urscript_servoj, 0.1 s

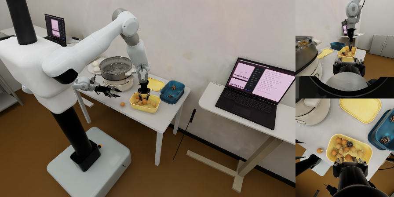R joints 55 67 -146 90 120 -24 -13, 460 -312 83, 0 1 -100, 60 -80 0, 43. L joints 63 -67 11 -102 -8 14 15, 379 -129 118, 50 -81 -31, -85 -53 1, 62. Camera -252 -836 913, 61 42 -68, 57 -82 0
servoj([0.9558, 1.1682, -2.5568, 1.5672, 2.1023, -0.4185, -0.2343]) # right
rq_move(132) # right
servoj([1.0976, -1.1610, 0.1973, -1.7859, -0.1367, 0.2380, 0.2689]) # left
rq_move(79) # left

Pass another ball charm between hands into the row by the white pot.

servoj([1.0283, 1.1777, -2.5562, 1.6170, 2.1147, -0.4433, -0.2307]) # right
rq_move(186) # right
servoj([1.0957, -1.1617, 0.1978, -1.7830, -0.1369, 0.2364, 0.2704]) # left
rq_move(75) # left
